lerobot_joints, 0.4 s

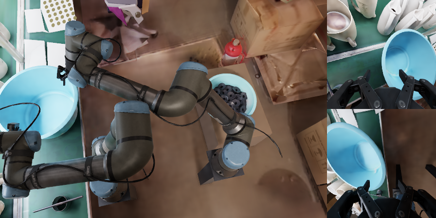R joints -33 -135 -40 -87 115 64, 468 373 979, -28 32 -91, -14 -95 -29, 87. L joints -5 -65 -123 -71 72 9, 248 639 977, 35 18 -92, 91 -29 29, 87. Camera -154 67 2011, 37 -8 -92, -20 -98 0
{"right_j1.pos": -33.3, "right_j2.pos": -135.1, "right_j3.pos": -40.3, "right_j4.pos": -87.5, "right_j5.pos": 115.3, "right_j6.pos": 63.6, "right_grip.pos": 100, "left_j1.pos": -5.0, "left_j2.pos": -64.9, "left_j3.pos": -122.8, "left_j4.pos": -70.9, "left_j5.pos": 71.8, "left_j6.pos": 8.8, "left_grip.pos": 100}

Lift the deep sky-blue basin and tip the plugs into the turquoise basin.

{"done": true}
